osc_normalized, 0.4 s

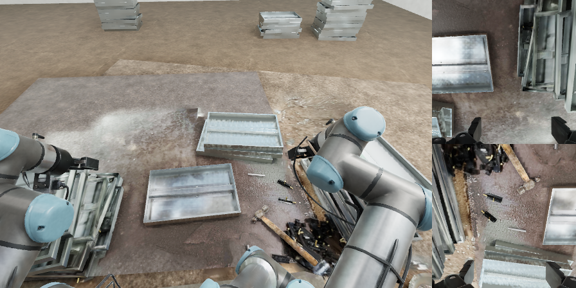R 387 -386 436, 45 0 -89, -1 100 -1, 88. L 376 363 449, 49 -1 -87, -1 100 -1, 88. Camera -71 -48 1001, 69 -4 -72, -6 -100 0

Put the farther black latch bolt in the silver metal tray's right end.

[0.386, -0.256, -0.563, -0.111, 0.210, 0.365, -1.00, 0.000, 0.000, 0.000, 0.000, 0.000, 0.000, -1.00]
